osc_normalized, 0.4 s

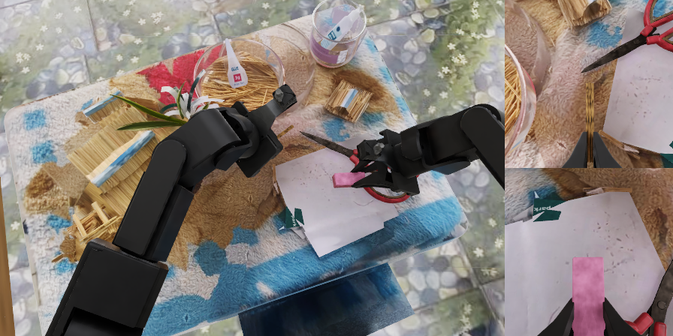R 465 -132 44, -8 66 -75, 99 10 -1, 19. L 514 20 96, 35 -47 -81, -81 -58 -1, 4. Camera 196 37 820, 35 2 -94, 1 -100 -1

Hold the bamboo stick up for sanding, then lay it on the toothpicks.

[-0.028, 0.026, -0.013, -0.120, -0.017, -0.031, 1.00, 0.333, 0.168, 0.012, 0.152, 0.097, 0.037, 1.00]
